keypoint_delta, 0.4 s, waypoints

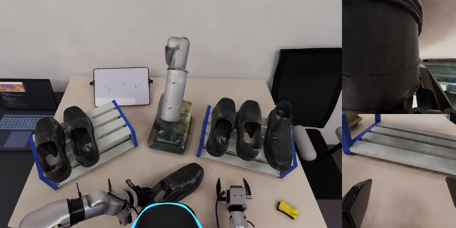R 252 782 279, 9 22 97, 99 -15 -6, 86. L -57 744 221, 57 71 41, -70 16 69, 7. Camera 837, 2 79 61, 100 -2 0

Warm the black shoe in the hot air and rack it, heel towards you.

R500500500 L518459500509520448503509469
